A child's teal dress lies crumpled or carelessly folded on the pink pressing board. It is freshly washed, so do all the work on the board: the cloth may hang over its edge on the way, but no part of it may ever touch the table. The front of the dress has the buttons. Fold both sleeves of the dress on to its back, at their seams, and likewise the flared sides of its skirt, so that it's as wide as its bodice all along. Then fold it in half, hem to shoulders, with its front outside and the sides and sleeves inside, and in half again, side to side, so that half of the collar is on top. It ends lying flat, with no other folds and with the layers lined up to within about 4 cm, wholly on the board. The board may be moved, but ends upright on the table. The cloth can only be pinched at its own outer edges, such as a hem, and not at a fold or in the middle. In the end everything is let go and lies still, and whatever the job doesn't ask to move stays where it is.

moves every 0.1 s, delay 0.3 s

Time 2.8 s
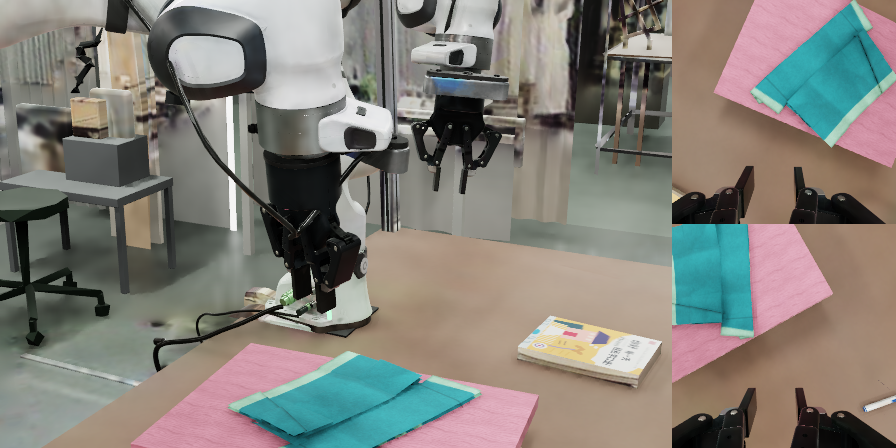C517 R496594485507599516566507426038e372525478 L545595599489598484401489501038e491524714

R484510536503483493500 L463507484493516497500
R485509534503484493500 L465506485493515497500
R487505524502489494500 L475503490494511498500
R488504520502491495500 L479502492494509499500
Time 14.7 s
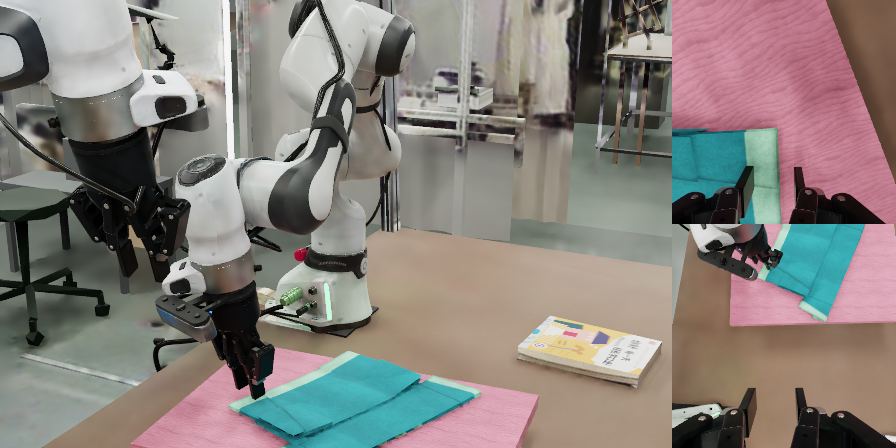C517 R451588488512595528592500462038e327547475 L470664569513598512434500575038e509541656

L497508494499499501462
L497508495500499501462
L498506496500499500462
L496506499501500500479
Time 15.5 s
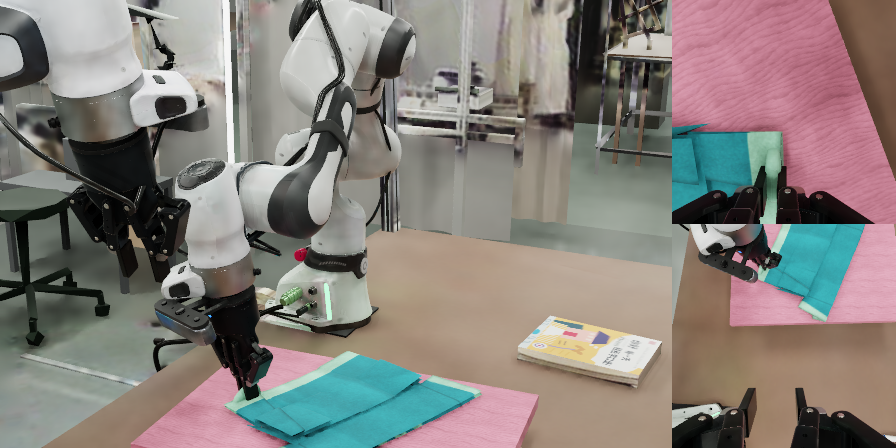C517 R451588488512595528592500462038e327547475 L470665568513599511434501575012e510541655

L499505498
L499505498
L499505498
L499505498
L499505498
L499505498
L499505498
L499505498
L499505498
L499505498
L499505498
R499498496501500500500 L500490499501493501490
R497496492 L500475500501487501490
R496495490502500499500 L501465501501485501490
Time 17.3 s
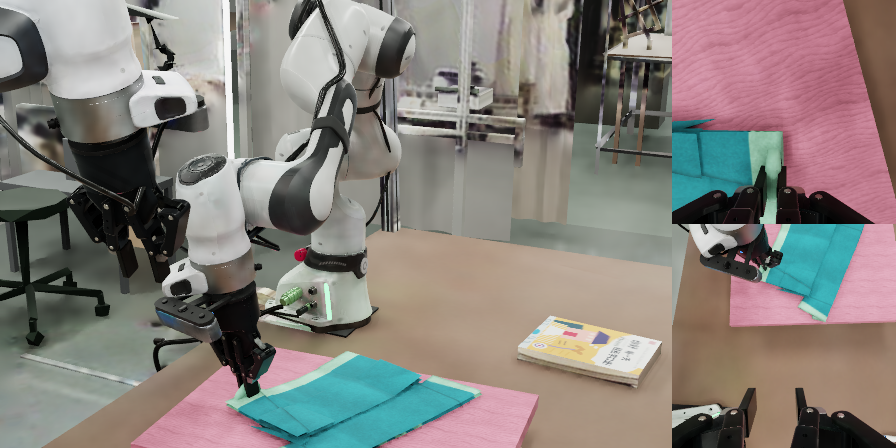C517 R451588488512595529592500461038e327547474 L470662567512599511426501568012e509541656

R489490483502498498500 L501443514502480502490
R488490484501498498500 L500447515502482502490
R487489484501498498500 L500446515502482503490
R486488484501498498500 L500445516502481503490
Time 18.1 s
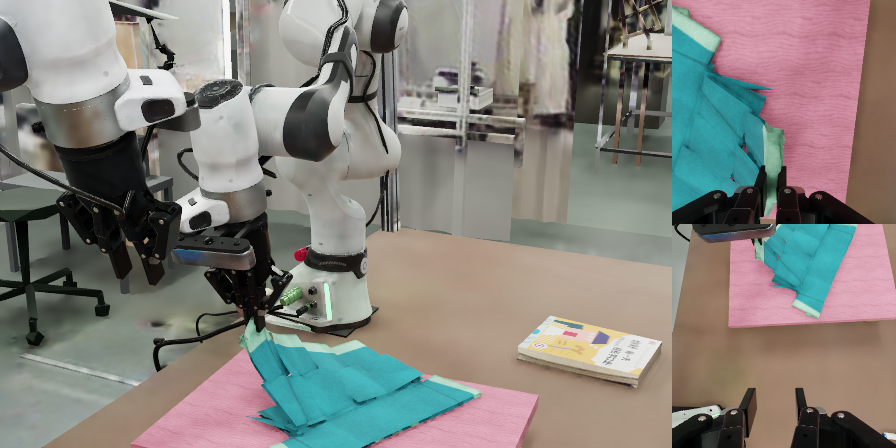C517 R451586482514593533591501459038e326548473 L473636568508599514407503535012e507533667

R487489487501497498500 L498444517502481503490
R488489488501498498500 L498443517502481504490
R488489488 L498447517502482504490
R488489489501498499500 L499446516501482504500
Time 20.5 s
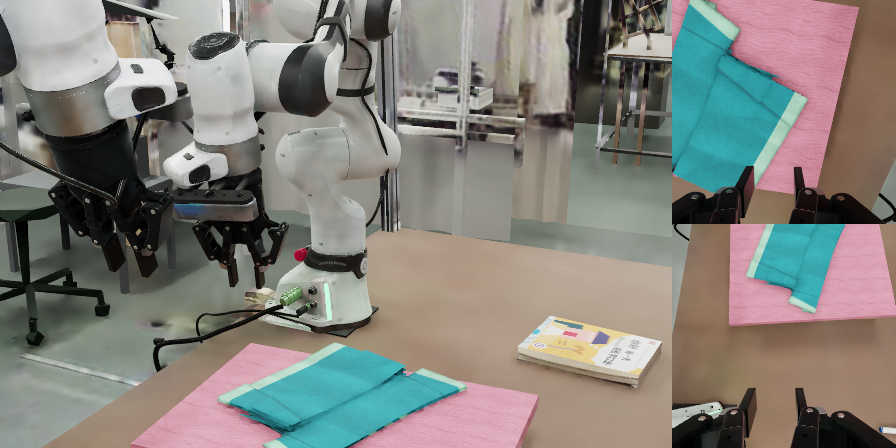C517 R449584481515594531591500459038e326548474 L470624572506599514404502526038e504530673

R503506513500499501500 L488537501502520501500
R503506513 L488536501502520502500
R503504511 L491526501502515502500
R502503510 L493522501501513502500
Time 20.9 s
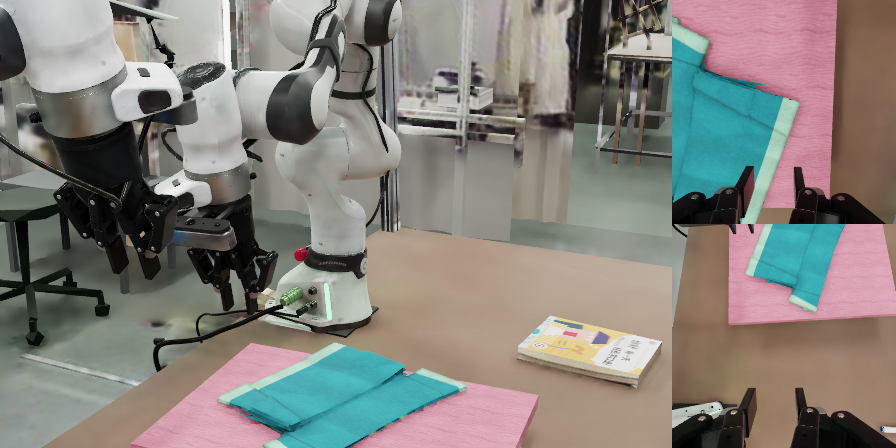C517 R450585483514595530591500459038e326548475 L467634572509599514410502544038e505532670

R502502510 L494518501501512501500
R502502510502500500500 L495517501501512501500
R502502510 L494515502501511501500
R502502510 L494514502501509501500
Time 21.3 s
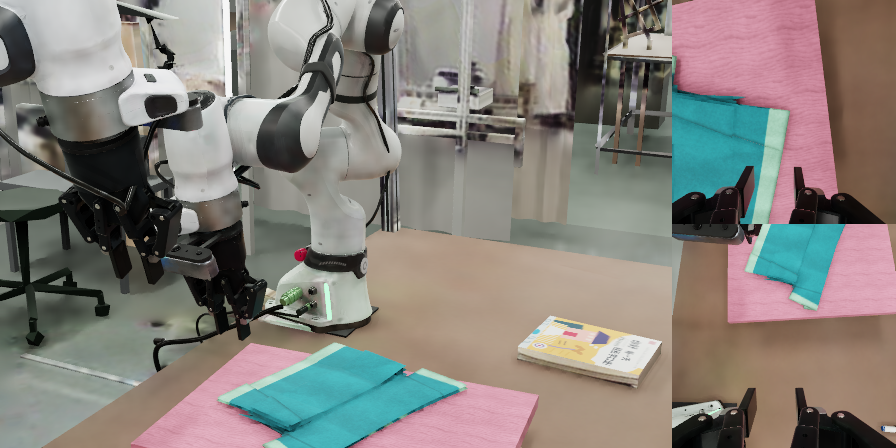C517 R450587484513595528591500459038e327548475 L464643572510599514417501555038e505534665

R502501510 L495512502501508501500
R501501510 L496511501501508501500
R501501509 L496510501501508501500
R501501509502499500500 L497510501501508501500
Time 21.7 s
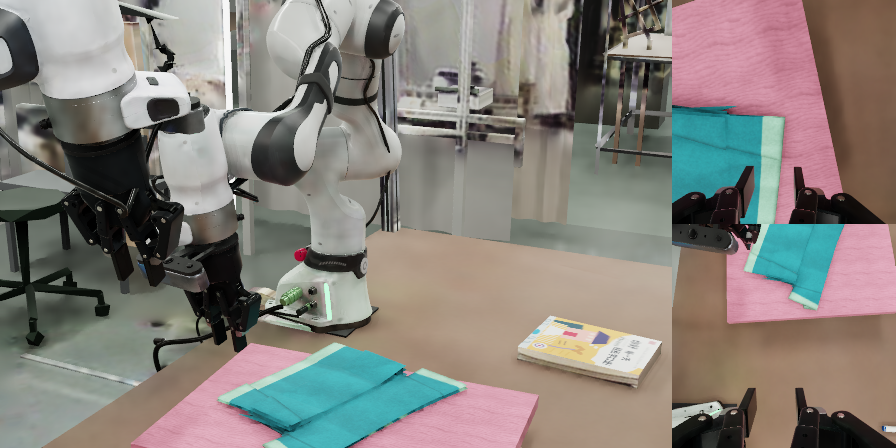C517 R450588485513595527591500458038e327548476 L463647572511599513421501561038e506535663

R501500509 L497508502501507501500
R501500509 L498506502500505501500
R501499508 L498503502500504501500
R501499508 L499501502500504500500
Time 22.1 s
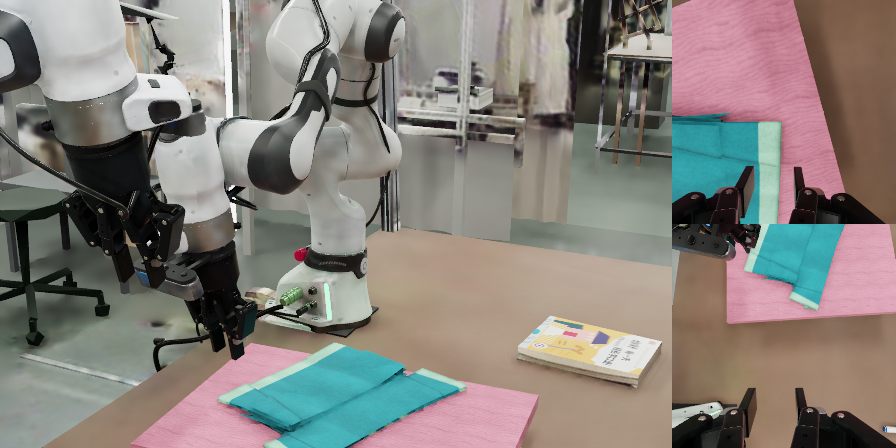C517 R450588486513595527591500458038e327548476 L462650572511598513424500565038e506536662

R501499508 L500500502500504500500
R501499508 L500500502501504500500
R501499507 L500500502
R501499505
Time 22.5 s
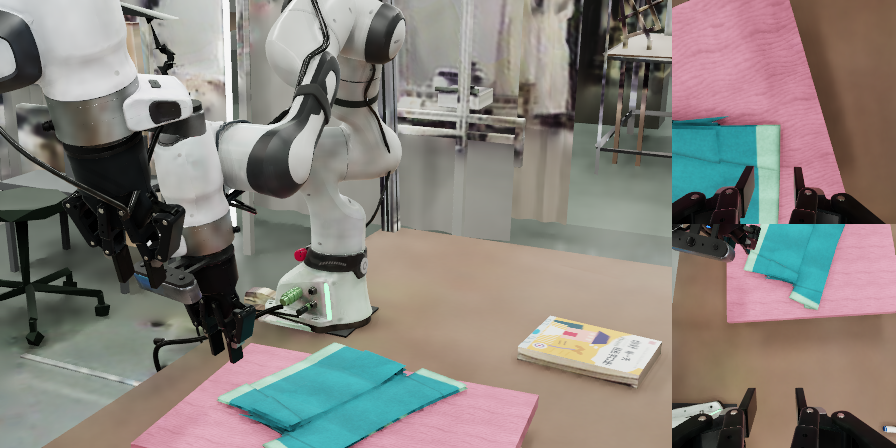C517 R450588486512595527591500458038e327548476 L462651572511599513425500566038e506537661

R501500503
hold
hold
hold
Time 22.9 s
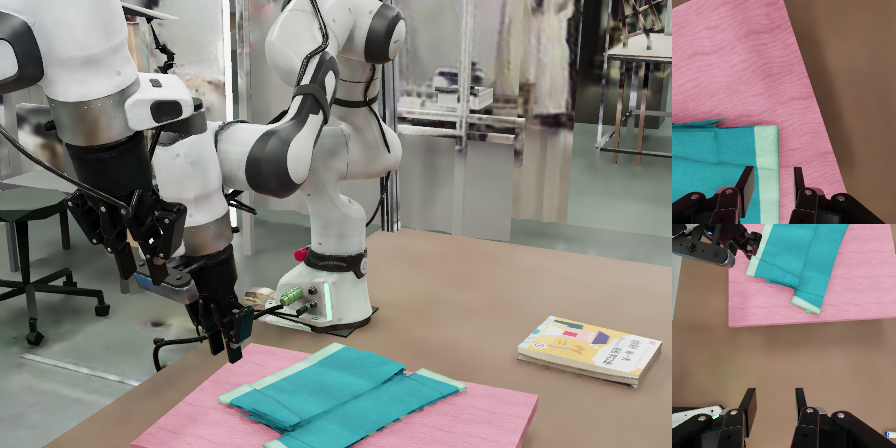C517 R451588488513595529591500459038e327548475 L461651572512598513427500568038e506536661

hold
hold
hold
hold
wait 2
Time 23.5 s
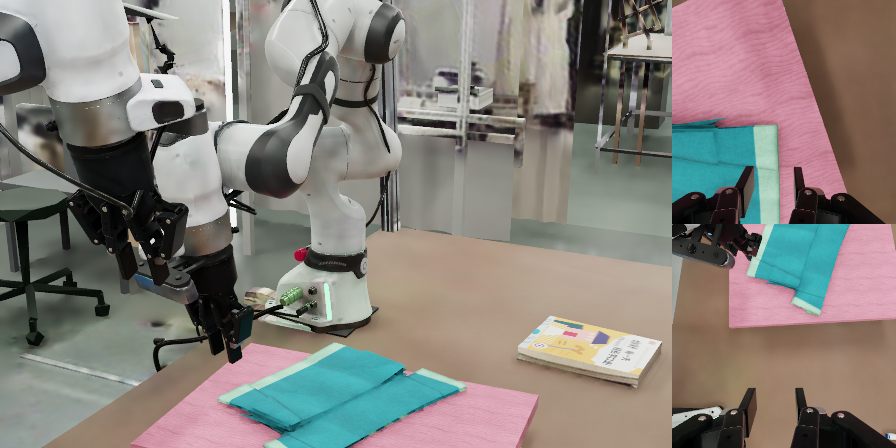C517 R451588488512595529591501459038e327548475 L461651572512598513427500568038e506536661

hold
hold
hold
L502512500499499500500
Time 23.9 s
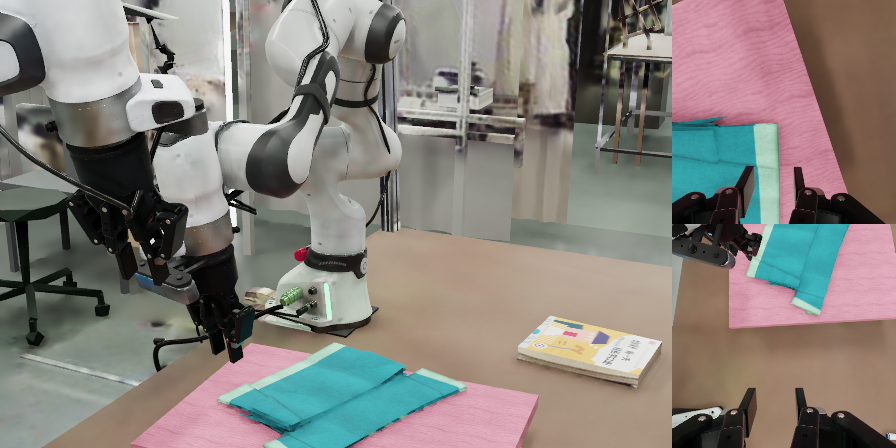C517 R451588488512595529591501459038e327548475 L462651572512598513427500568038e506537661

L504522501
L504526501
L503528500
L503527498499497501500
L503523497498496501500
L502520497498496500500
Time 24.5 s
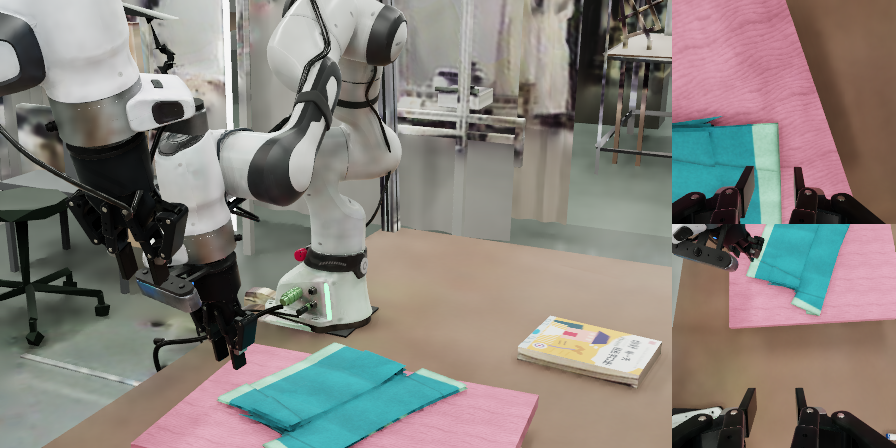C517 R451588488512595529591501459038e327548475 L463655573512598514428499569038e507537660

L501514497498496500500
L500512497498496500500
L500511497497497500500
L500512497497497500500
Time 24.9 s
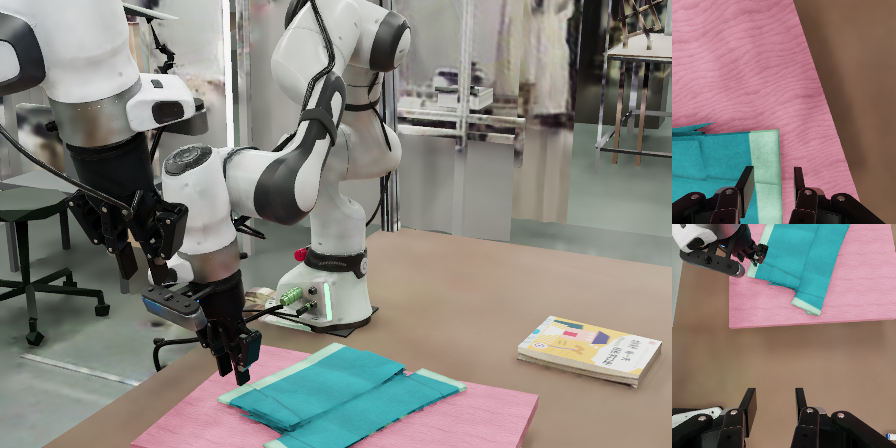C517 R451588488512595529591501459038e327548475 L464661573512598515428498569038e508539658

L500514498497496500500
L500514498498496499500
L500511498498496499500
L499508497498497499500
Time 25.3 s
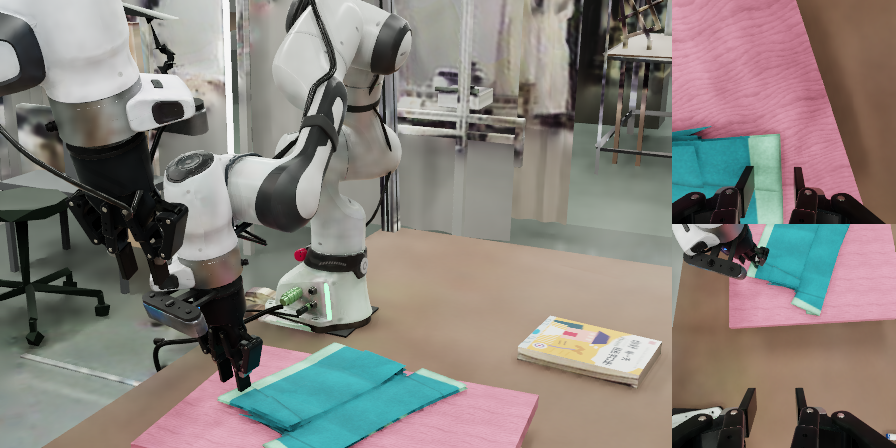C517 R451588488512595529591501459038e327548475 L464663573511598514428498569038e508540657

L499505497498497500500
L498504496497497500500
L498504497497497500462
L499504497498497500462
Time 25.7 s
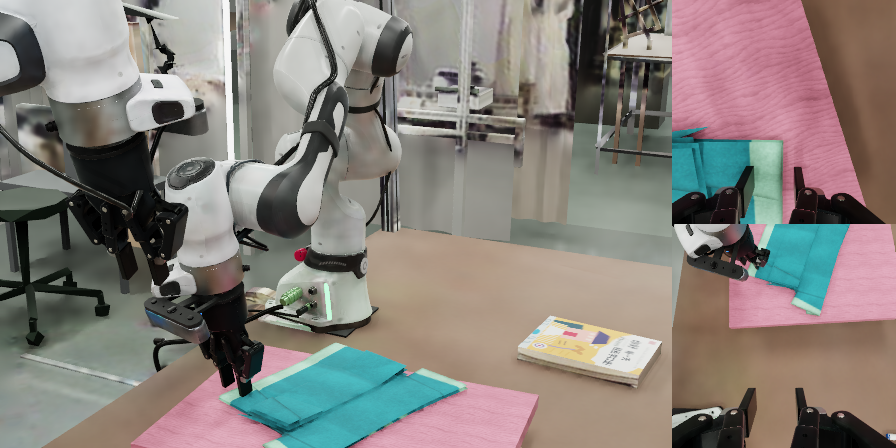C517 R451588488512595529591501459038e327548475 L464665574511598515427498569038e508541656

L499504498498497499463
L499505501499498500478
L501505501500498500488
L501504501500499500488
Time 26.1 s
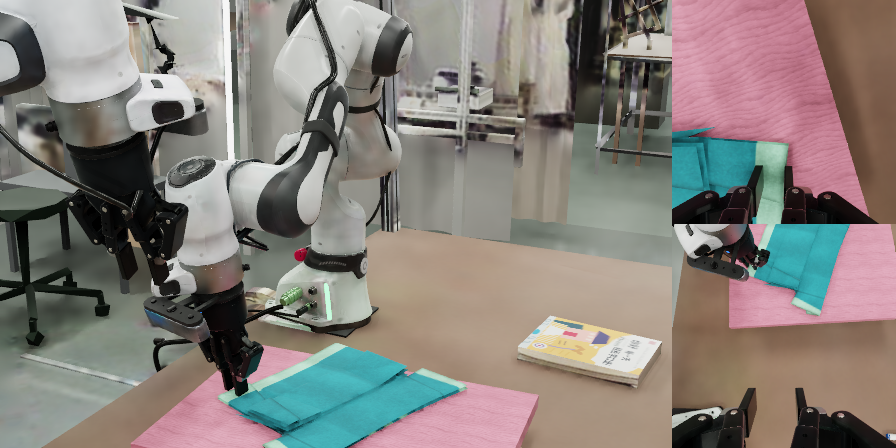C517 R451588488512595529591501459038e327548475 L464665573511598513427499568017e508540656

L501504501500499500488
L501504501
L501504501
L501504501
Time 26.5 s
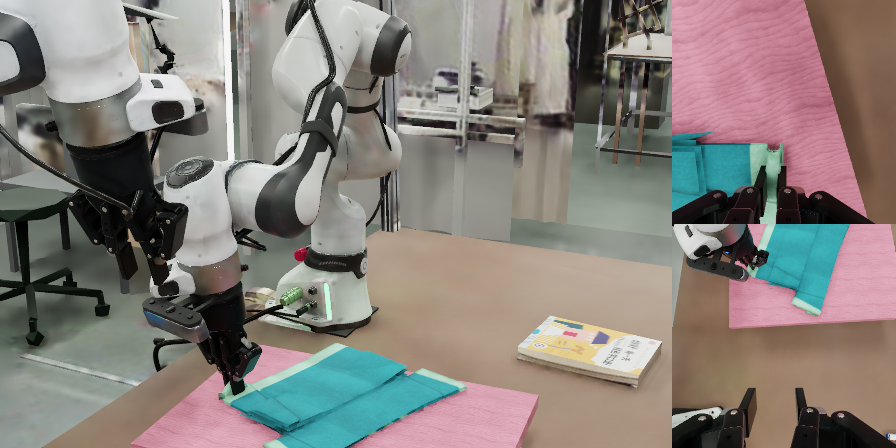C517 R451588488512595529591501459038e327548475 L464665573511599513426500567012e508540656

L501504501
L501504501
L501504501
L501504501
L501504501
L501504501
L501504501
L501504501
L501504501
R498498496 L502489502500494500490
R496496492501500500500 L503474503500488500490
R495495489 L504462504500484500490
R494494487501500499500 L505449505501481500490
R492493486501500499500 L506440507501479500490
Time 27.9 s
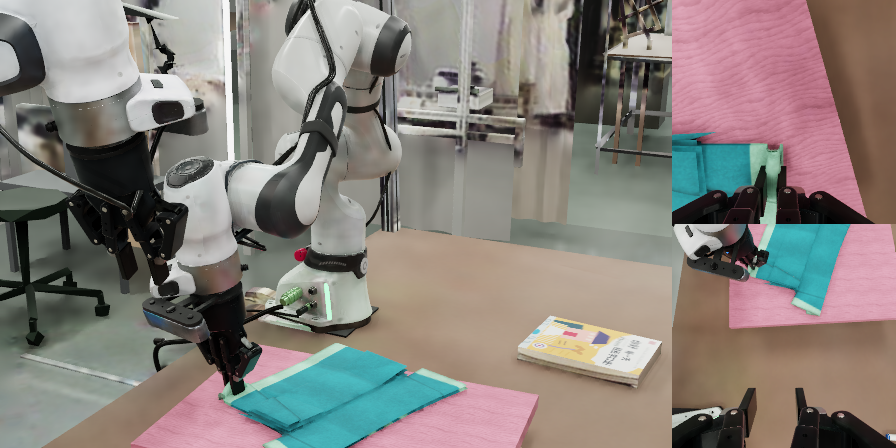C517 R451588488513595530591501459038e327548475 L464665572511599513424500565012e508540656

R491492485 L505441508501480501490
R490492484500500499500 L504441509501480501490
R490491484 L503442511502480502490
R489492484 L501445511502481502490
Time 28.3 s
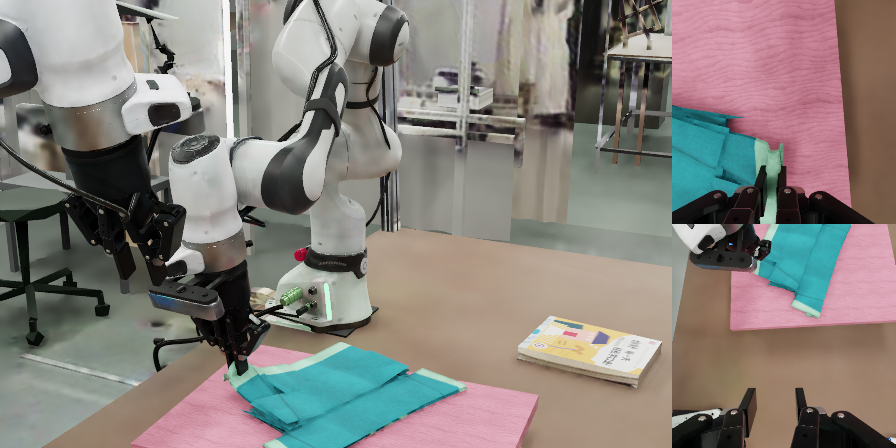C517 R451587486513593533591502460038e327548474 L466655572510599513414502551012e507537661

R489492484499501499500 L501445511502481503490
R489492484 L501444511502480503490
R489492484499501498500 L501444511502480503490
R490493484 L501443512502480503490
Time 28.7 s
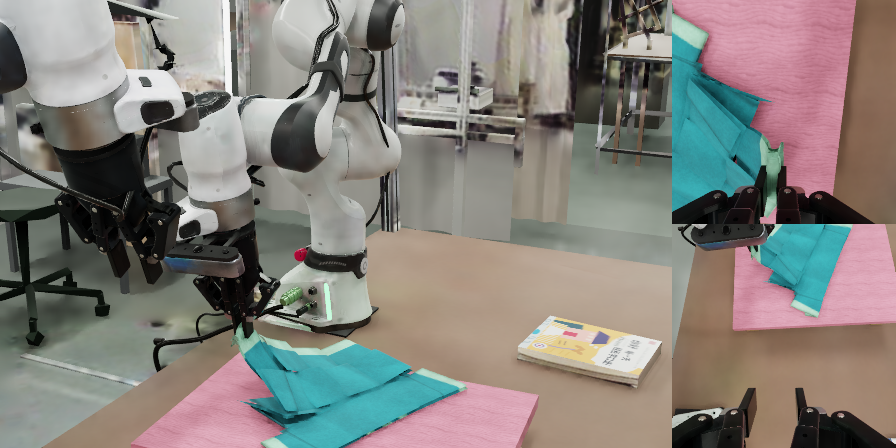C517 R450586483513593535592502460038e327548473 L468640573508599514406503534012e505532668

R490493485499501498500 L501442512502480503490
R490493485 L500443512502481503490
R490493486499501498500 L501442512502481503490
R490493487 L501442512502480504490
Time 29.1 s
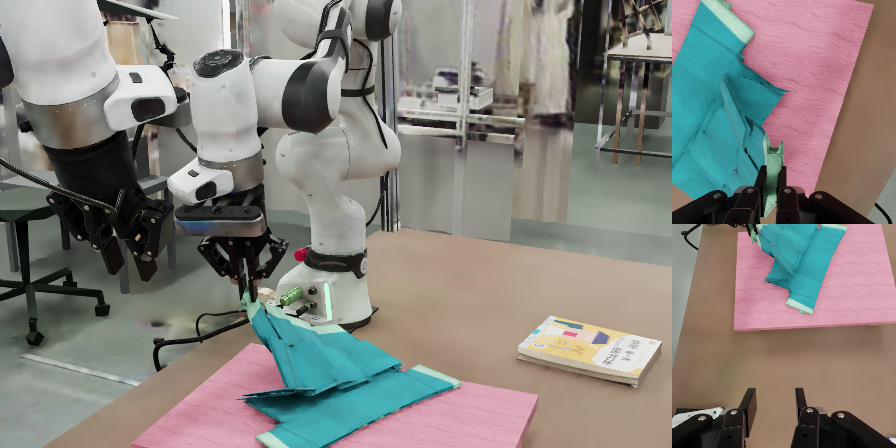C517 R449584480514592538592502460038e326548472 L470627574505599515401503515012e504530674

R490493488 L500444512502481504490
R490493489498501499500 L500444512502481504490
R491492489499501499500 L500444512501480504490
R491493489 L498449512501482504490
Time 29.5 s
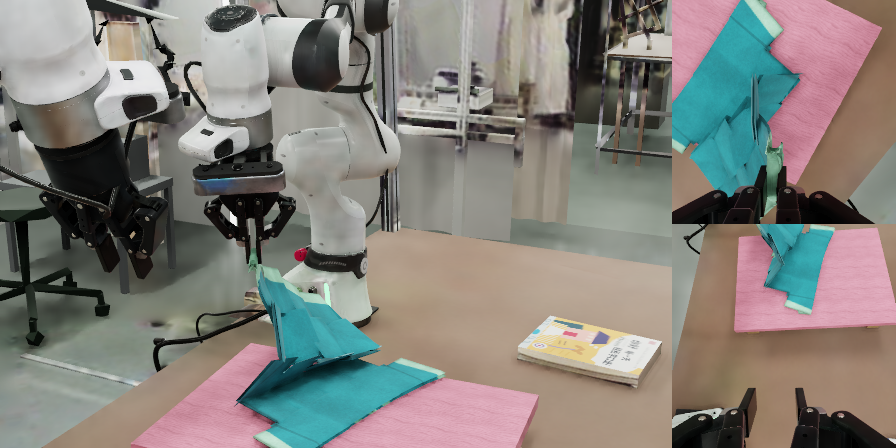C517 R449582478515591540592502460038e326549472 L473612575502599516400503495012e503528679

R492493491499501498500 L499448512501481505490
R492493492499500498500 L499446513501479505490
R493493493 L498453511501482505490
R493492495499501499500 L498451511501481506490
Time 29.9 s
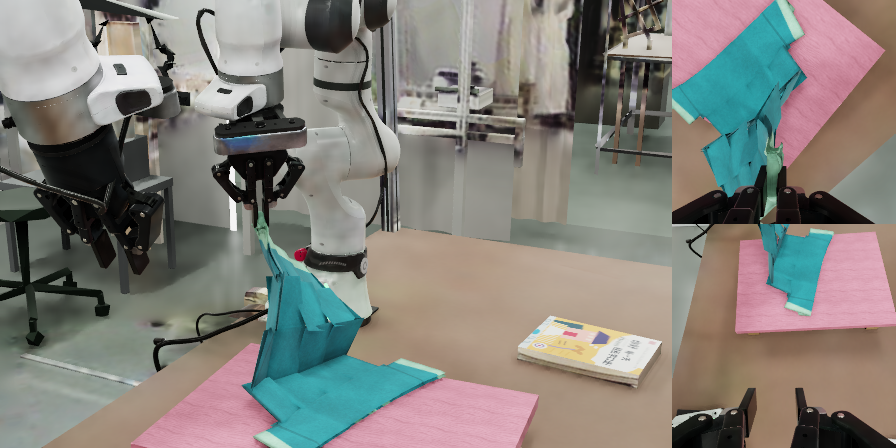C517 R448581477516590541592502460038e325549471 L475599577500599515403503476012e503527682

R494492497500501499500 L497449512500480507490
R494493498 L496457511501484507490
R495492501501501499500 L497453512499483508490
R496491503 L497450513498480509490
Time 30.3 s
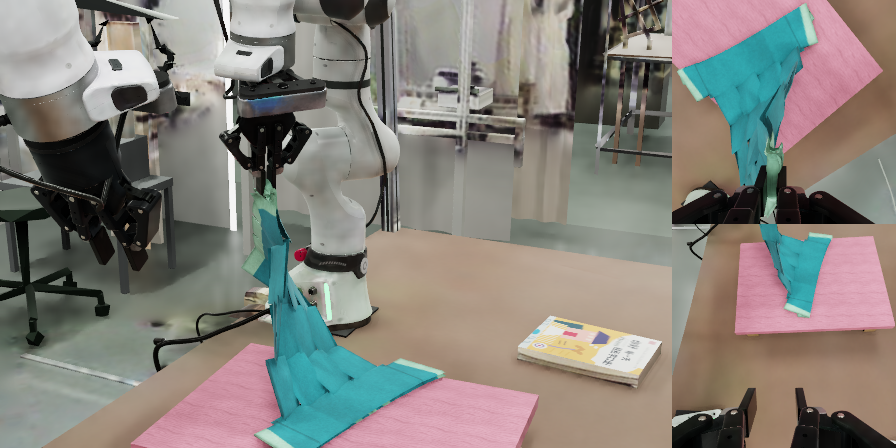C517 R448579476517589542592501461038e325549471 L477587578496599513410502456012e502526685

R496491504501500499500 L496459512499484508490
R497490507502500498500 L497455513497483509490
R498489510503500498500 L496453514496481510490
R500489513503500498500 L497449514494479511490
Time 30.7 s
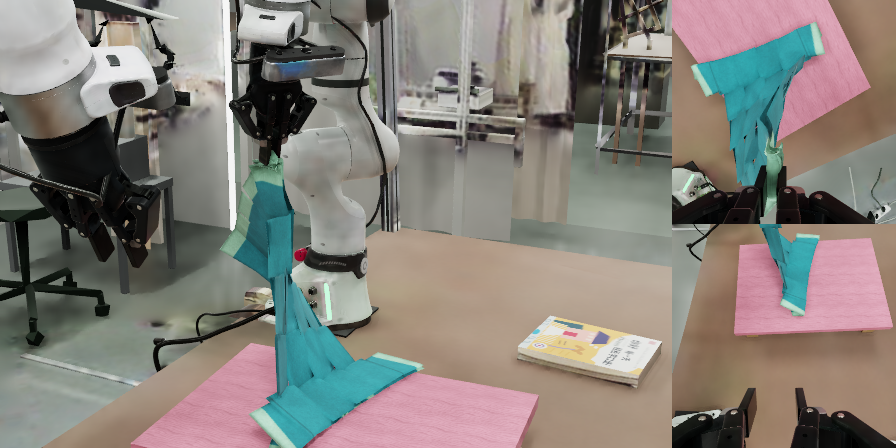C517 R448578476517589542592501460038e325549471 L479576578489599510420497439012e502525687

R501488514503500498500 L499446515492478511490
R502488516503500498500 L499446515490477511490
R504488518502501498500 L498449514488477511490
R506488519502501498500 L497454512486477510490
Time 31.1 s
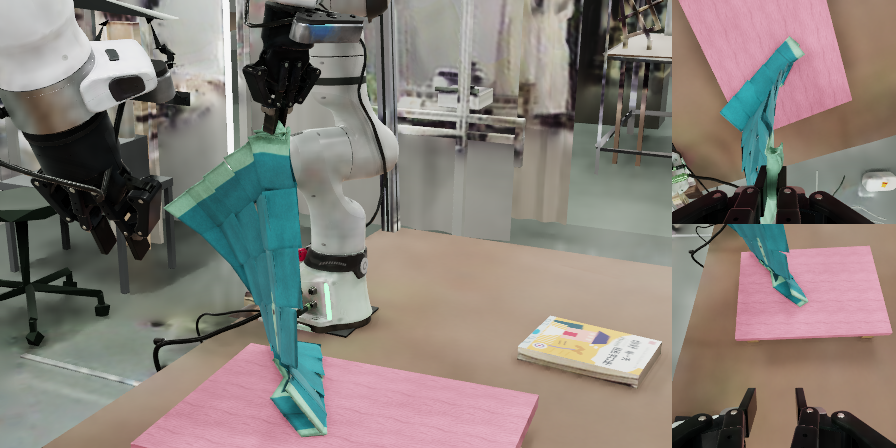C517 R449577478518588545592501461038e325549471 L481565580482598502435489425012e501524693

R507489520 L497459512486478509490
R508489521502502499500 L497463513485478509490
R509489521502502499500 L497465513484478508490
R510489522502502499500 L497467513483479508490
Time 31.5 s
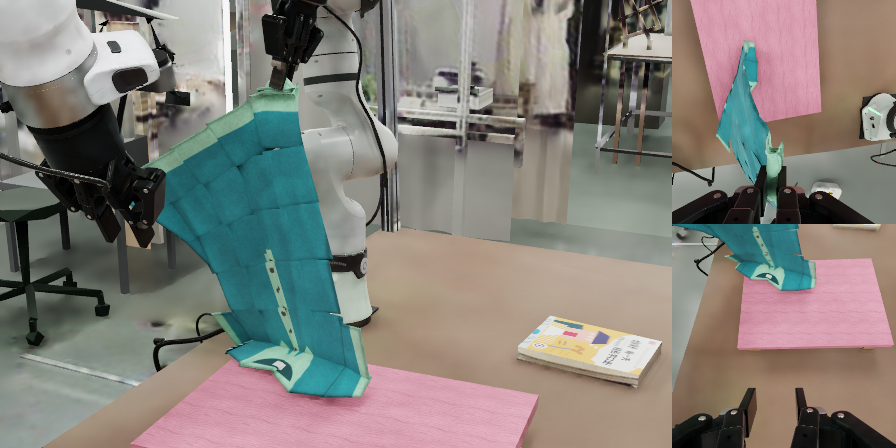C517 R449575481519586548593500462038e325549470 L483550581475596485456475413012e497524703

R510490521502503500500 L497470514483479507490
R509492517501503500500 L495479513487485505490
R509492516 L495483512488487504490
R509493515501502500500 L495484510488488504490
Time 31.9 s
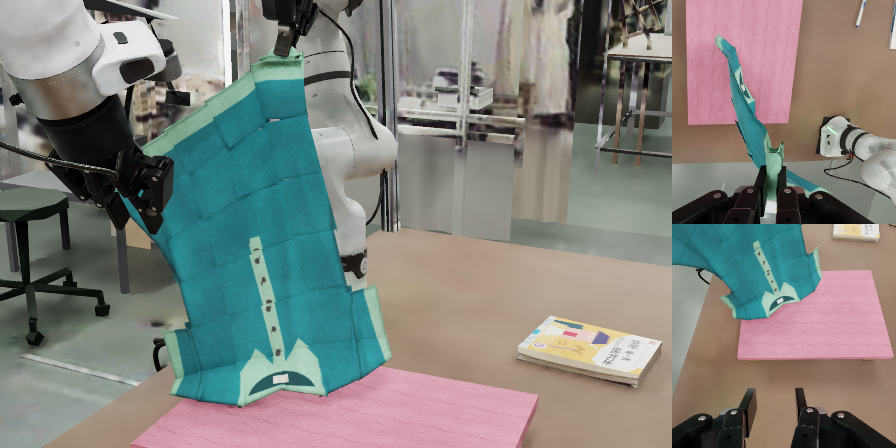C517 R451573486520584550593500463038e325549470 L484539582476591465478460411012e490525714

R509493515 L495485508488489505490
R509494512 L495488508490491504490
R508494512501503501500 L495489508491492503490
R509494512501503501500 L495489507492493503490
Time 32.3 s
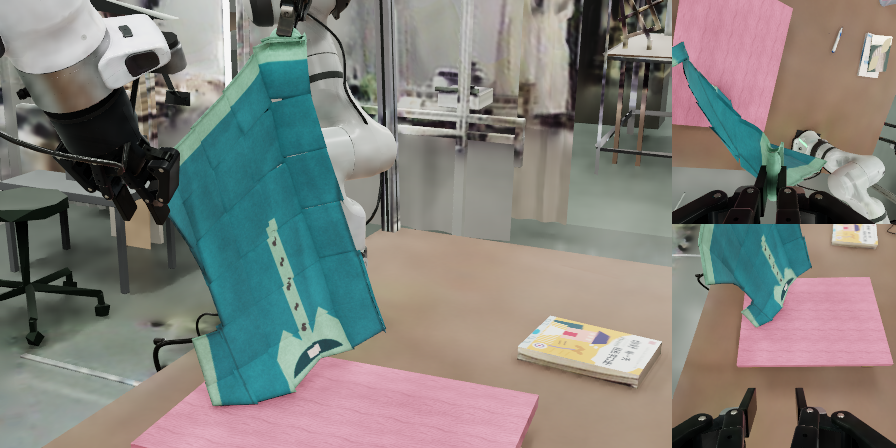C517 R452571490521584551593499463038e326549469 L485534584481585451492449414012e484527724

R509494512 L494488506491493503490
R509494512 L494488506491493503490
R509494513 L493489506491492503490
R508494511 L493492506493494502490
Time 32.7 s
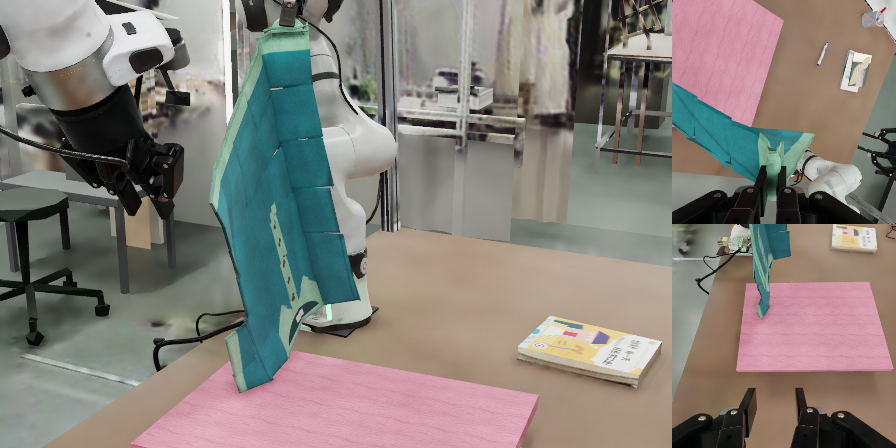C517 R453571492522583552593499463038e326549469 L486531585486581443500443418012e480530729

R507495509 L492495506495497502490
R506495507 L492497504497499502490
R506495506 L492498503497500502490
R506495506 L492498501498500502490
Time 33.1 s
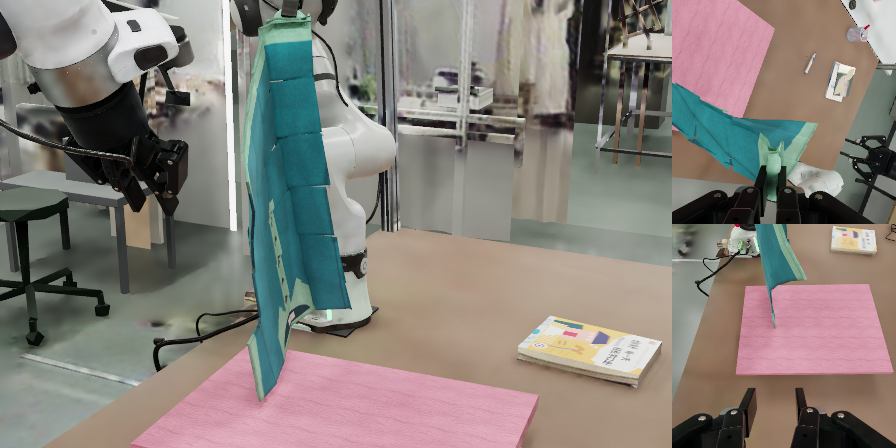C517 R454570494522583552593499463038e326548469 L487528586490577437506438422012e477532732

R505496506 L491498501498500502490
R505497505 L492498502
R504498503 L495499503
R502499501 L498499502
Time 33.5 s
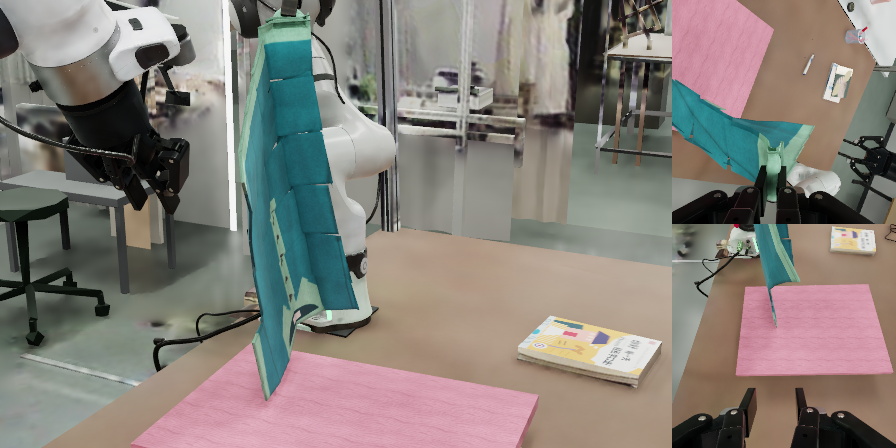C517 R454570494522583552592499462038e327548469 L486528586489577437507437423012e476533733

hold
hold
hold
hold
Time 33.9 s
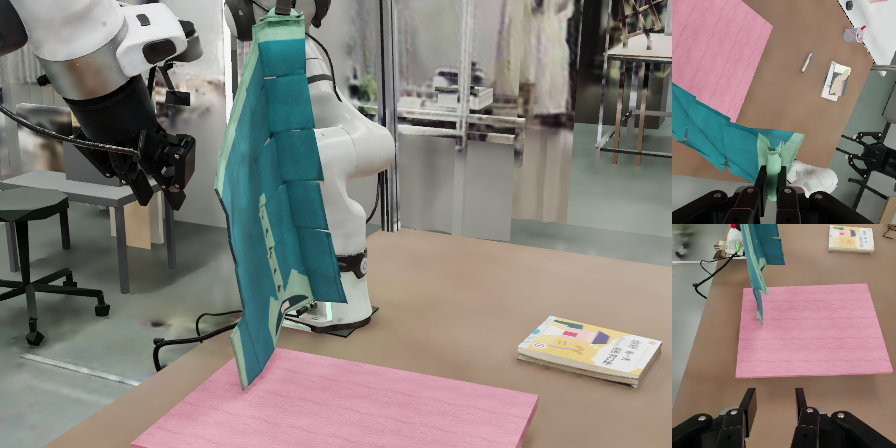C517 R455569495522583551592500461038e328547470 L484527587489576435508436424012e474534733

hold
hold
hold
hold
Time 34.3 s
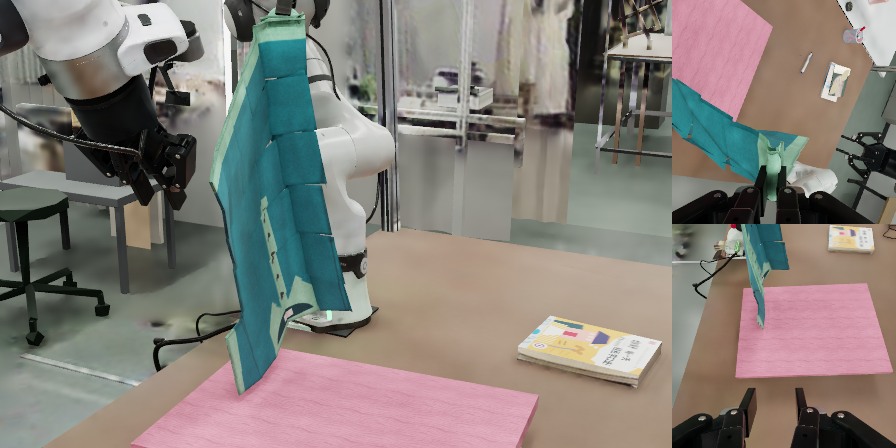C517 R456569495522583551592500461038e328546470 L484528587490576435508436424012e473534734

hold
hold
hold
hold
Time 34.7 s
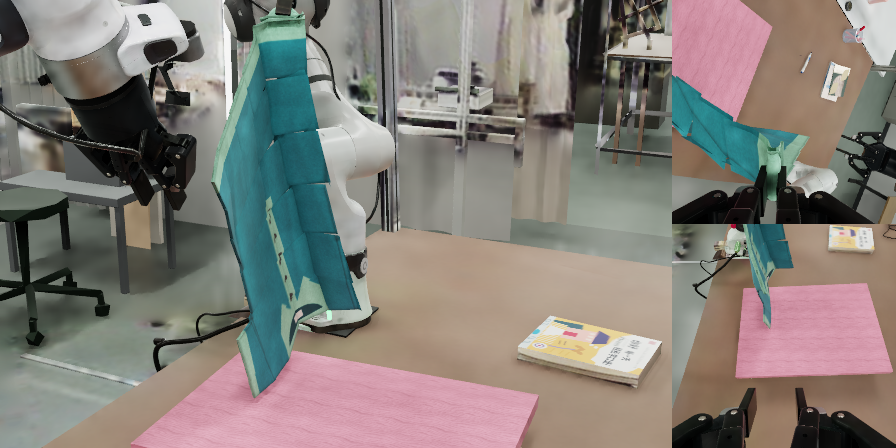C517 R456569495522583551592500461038e328546470 L484528587490576435508436424012e473534734

hold
hold
hold
hold
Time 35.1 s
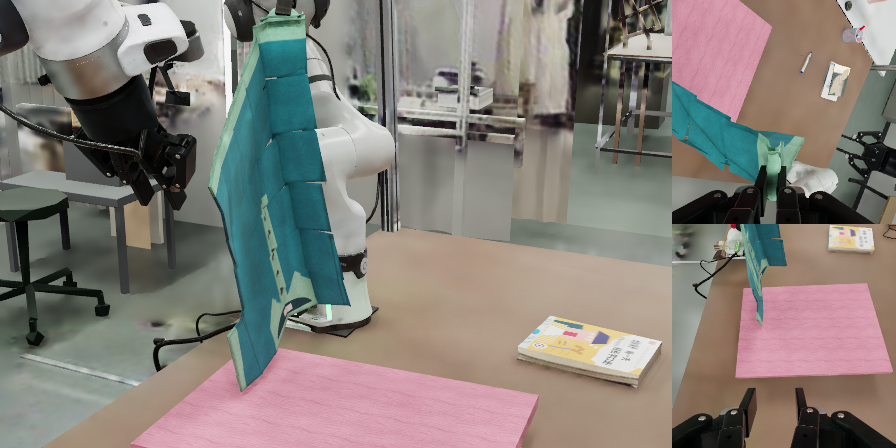C517 R456569495522583551592500461038e328546470 L484528587490576435507436424012e473534733

hold
L499498501
L499498501
L498498501
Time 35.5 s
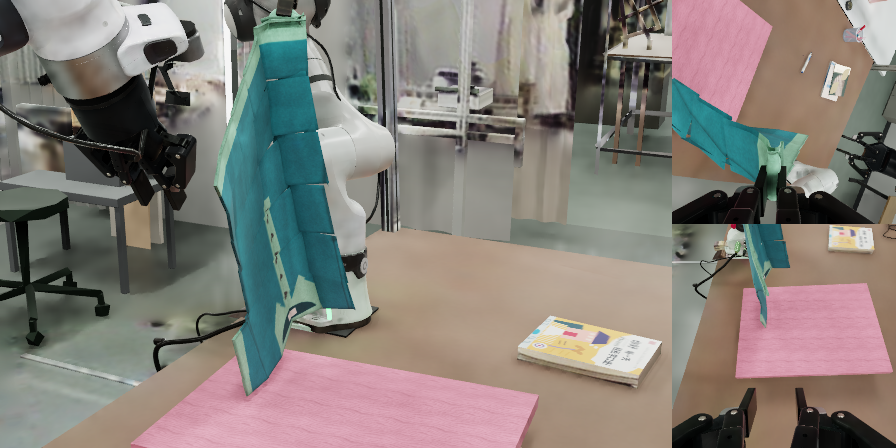C517 R456569495522583551592500461038e328546470 L485528586489576436508436424012e474534733

L498498501
L498499501
hold
hold
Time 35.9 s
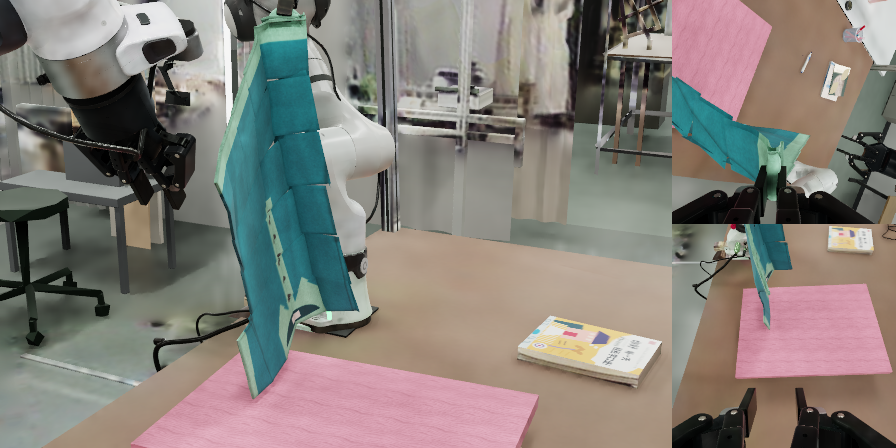C517 R456569495522583551592500460038e328547470 L485528586489576435508436424012e474534733

hold
hold
hold
hold
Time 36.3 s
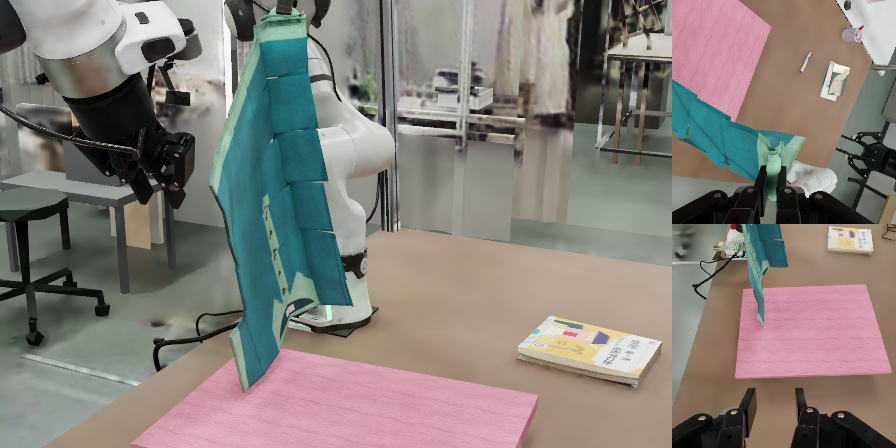C517 R455569495522583551592500460038e328547470 L485527586489575435507436424012e474534733

hold
hold
hold
hold
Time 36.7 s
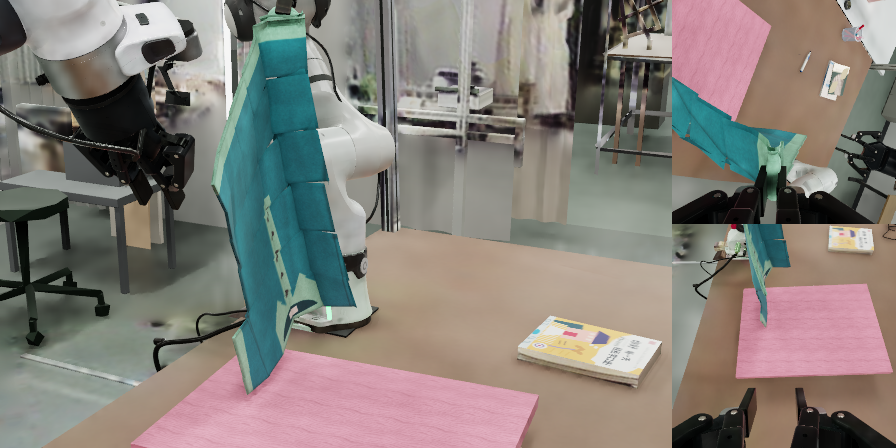C517 R455569495522583551592500461038e328547470 L484527586489575435507436424012e474534733

hold
hold
hold
hold
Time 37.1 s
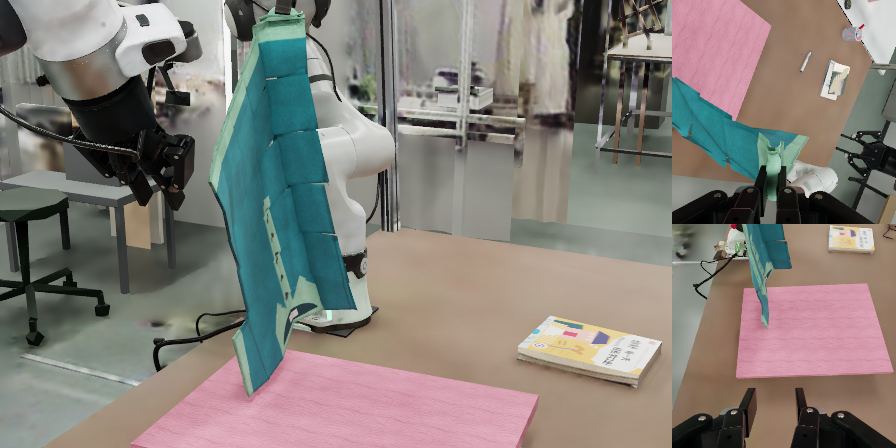C517 R455569495522583551592500461038e327547470 L484527586489575435507436424012e474534733

hold
hold
hold
hold
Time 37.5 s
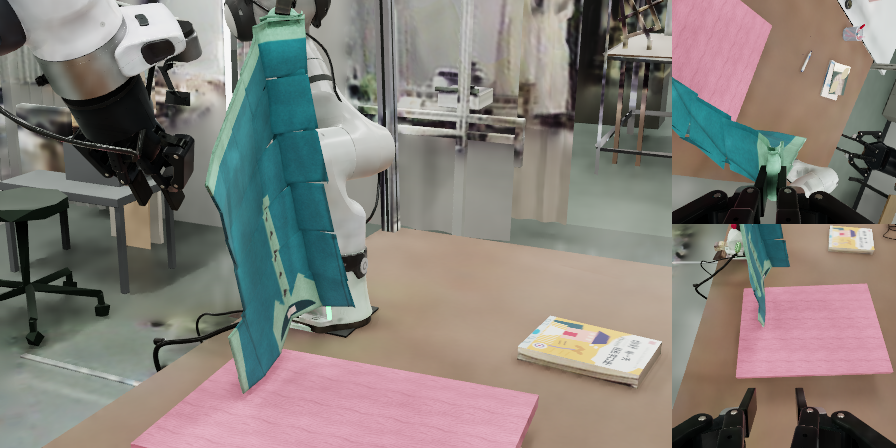C517 R455569495522583551592500461038e327547470 L484527587489576435507436424012e474534733

hold
hold
hold
hold
